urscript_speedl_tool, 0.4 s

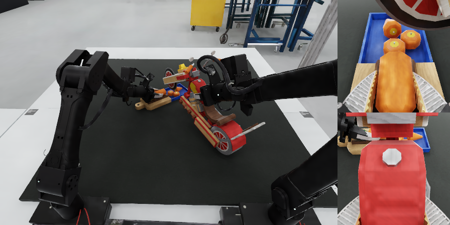R 120 396 562, -43 55 72, 86 -1 51, 42. L -59 523 751, 76 43 49, 54 1 -84, 34. Camera 566, -1 66 76, 100 1 0

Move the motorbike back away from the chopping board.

speedl(in_tool([0.013, 0.000, 0.000, -0.01, 0.05, -0.01]), a=5) # right
rq_move(254) # right
speedl(in_tool([0.000, 0.000, 0.000, 0.00, 0.00, 0.00]), a=5) # left
rq_move(119) # left
